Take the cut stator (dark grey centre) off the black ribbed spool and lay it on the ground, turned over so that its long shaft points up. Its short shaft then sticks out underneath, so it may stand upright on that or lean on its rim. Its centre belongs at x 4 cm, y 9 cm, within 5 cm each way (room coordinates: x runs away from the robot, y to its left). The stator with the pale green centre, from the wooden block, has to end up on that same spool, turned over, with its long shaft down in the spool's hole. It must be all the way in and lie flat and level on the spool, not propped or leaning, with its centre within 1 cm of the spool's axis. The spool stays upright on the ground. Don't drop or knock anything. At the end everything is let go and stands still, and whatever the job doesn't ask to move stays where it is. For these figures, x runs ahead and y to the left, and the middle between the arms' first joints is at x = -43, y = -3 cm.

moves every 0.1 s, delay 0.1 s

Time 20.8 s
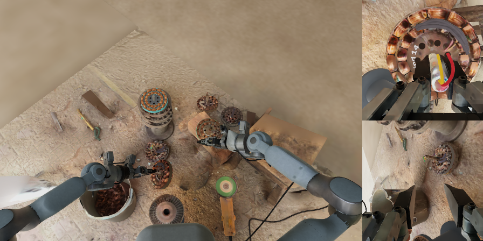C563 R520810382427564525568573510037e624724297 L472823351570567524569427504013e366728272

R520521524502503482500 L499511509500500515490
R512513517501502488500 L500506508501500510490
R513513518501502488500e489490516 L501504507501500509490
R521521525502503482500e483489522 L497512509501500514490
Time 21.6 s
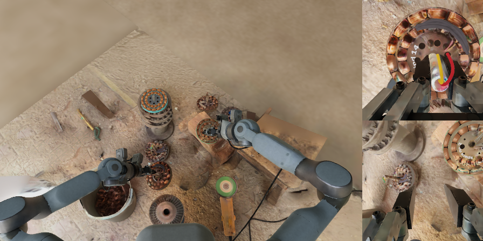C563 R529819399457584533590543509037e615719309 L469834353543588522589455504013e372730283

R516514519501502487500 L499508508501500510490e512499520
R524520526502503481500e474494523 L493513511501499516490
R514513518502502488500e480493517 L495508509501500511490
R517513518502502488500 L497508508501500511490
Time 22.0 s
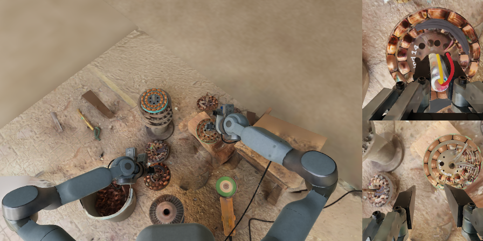C563 R532823408474589537597525509037e605718318 L469841353527594521596472504013e378731293

R525520525502503482500 L492514511501499516490
R515514518501502487500 L495509510501499511490
R510520512501502493500 L495515509501499511490
R515533512500502493500 L490526511502499516490
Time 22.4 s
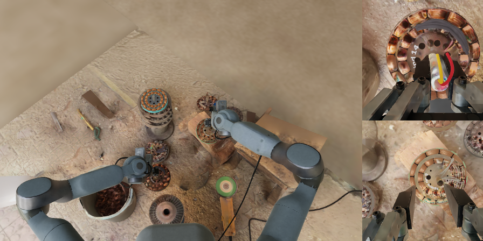C563 R535826415488591540599511507037e597718323 L468846354512597520599487504013e385734299

R510527505499501494500 L491534509501500512490e524523514
R510513501499501497500 L493536505500500507490e517525504
R510505501 L491523506501498504490
R509504500 L494519507501498502490
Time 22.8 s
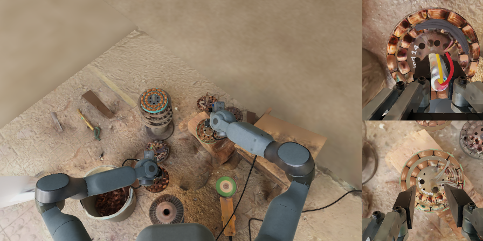C563 R536833417491591540600507506037e593721325 L466859355500598520600500503013e393742304

R508504499e497493502 L495520508
R508505499e496492503 L494519506
R506502501 L492517504501499503490
R503501501 L493514506502499502490
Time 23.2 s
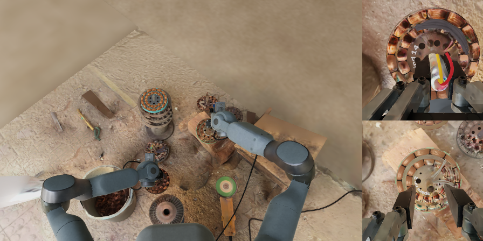C563 R538834417493591540600506506037e593719325 L466867355500598520600500503013e396746305

L495512506
L494510505
L494508506
L494505507
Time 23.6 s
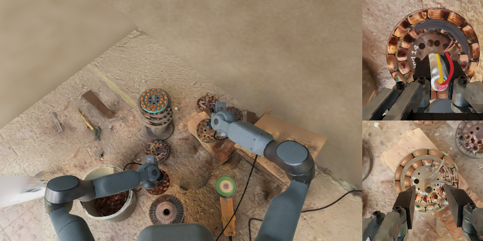C563 R538834417493591540600505506037e592719326 L466872355500598520600500504013e397748305

Re497493502 L494504507
Re496492503 L494505506
L494506505e502507497
L494504505e501507497
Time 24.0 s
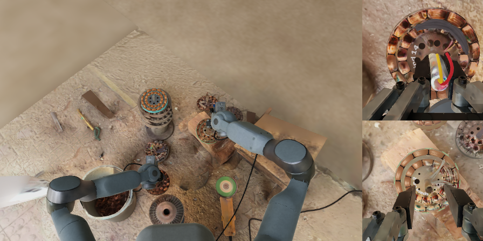C563 R538834417493591540600505506037e591717326 L466875355499598521600500503013e398750304

L495501506
L495499507
L495498507
L495498506
